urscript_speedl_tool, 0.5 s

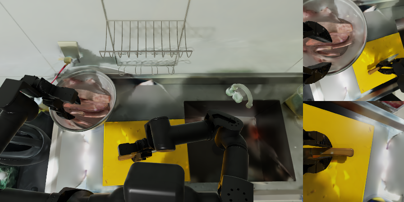R -66 1191 144, -36 93 -9, -22 1 98, 24. L -318 989 313, 30 95 -8, -27 0 -96, 56. Camera 1239, 2 94 34, 100 -2 0

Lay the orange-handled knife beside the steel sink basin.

speedl(in_tool([0.009, 0.027, -0.062, 0.00, 0.00, 0.00]), a=5) # right
rq_move(255) # right
speedl(in_tool([0.000, 0.000, 0.000, 0.00, 0.00, 0.00]), a=5) # left
rq_move(119) # left
